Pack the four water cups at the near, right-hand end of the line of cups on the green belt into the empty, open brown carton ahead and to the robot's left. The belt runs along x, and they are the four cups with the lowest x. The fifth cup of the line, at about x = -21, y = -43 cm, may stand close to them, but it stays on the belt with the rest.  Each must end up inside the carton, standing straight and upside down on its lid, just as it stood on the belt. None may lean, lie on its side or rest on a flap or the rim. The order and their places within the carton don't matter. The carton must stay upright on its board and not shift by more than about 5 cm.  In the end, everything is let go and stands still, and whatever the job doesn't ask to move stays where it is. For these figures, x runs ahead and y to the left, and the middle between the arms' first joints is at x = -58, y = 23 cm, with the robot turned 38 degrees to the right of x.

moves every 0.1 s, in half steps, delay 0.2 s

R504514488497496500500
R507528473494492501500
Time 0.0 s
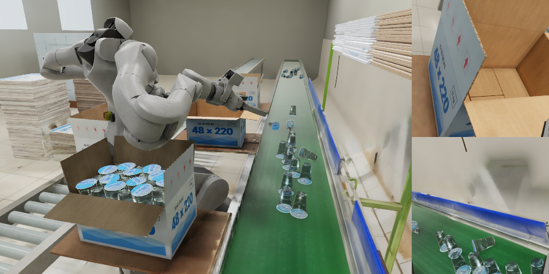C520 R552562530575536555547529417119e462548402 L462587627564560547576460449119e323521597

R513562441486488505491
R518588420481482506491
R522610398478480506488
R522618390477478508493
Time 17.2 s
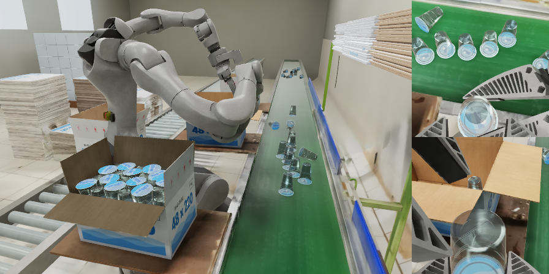C520 R545588577501563578600500498051e513559444 L542567575545589495490500401053e435470618

Re507484487 L515536496
R507498497 L510518500
L505510504e503492492
L502506504500502500472e499488492
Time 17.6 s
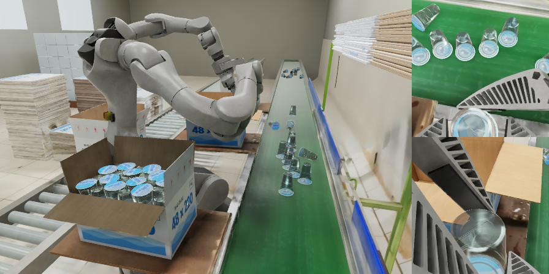C520 R545588577501563578600500498051e513558443 L546575573545589495490500401053e440474617

L500500503500502500472
L500498497500502500486
Re505484489 L500498497500500500487
Re505484489 L500500497500500500487
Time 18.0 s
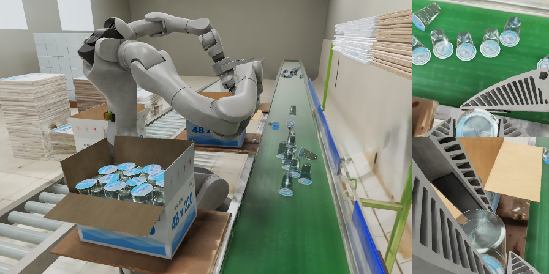C520 R545588577501563578600500498051e513557442 L546576574545589495490500401039e440473616

hold
R501500498500500500520
R501502498500500500520
R501502481500500500515 L501494516
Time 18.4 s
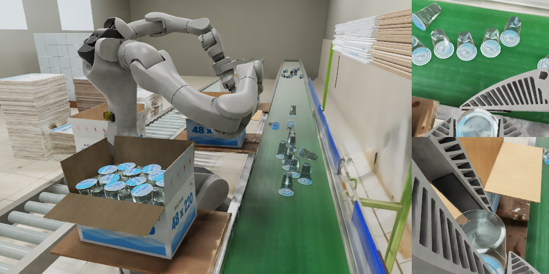C520 R545588577501563578600500498054e514555440 L546576574545589496490500401039e440473616

R500502463 L501488536
R503518428 L493476581501502498490
R507532401 L482468610502504497490
R523566386492500504500 L467472634502504497490
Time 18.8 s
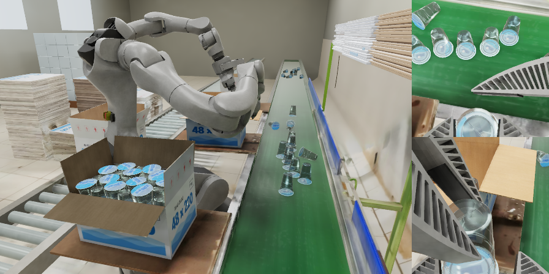C520 R548585571503561579600498498069e510553434 L545574579545589493487499401039e436473619

R534592384489500505500e443504446 L458480640501506496490
R545594390491500506500e447522467 L455492645500506497490e423534555
R548586396495500506500 L455502645500506500490
R554576398 L456514646499504502490
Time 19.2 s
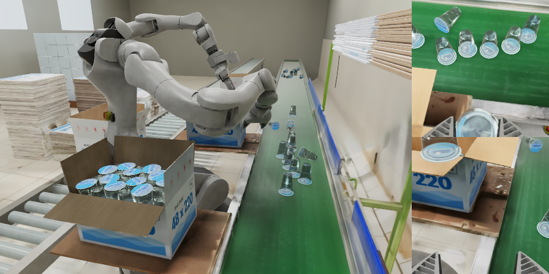C520 R557596549503564576600498498069e501549422 L539569604548587491481500402039e423475627

R555572399498500503500 L458512644500504500490
R557570400498500503500 L463534634498502499490
R560568400496500502500 L467558624500502497490
R564566401e506518516 L478594588
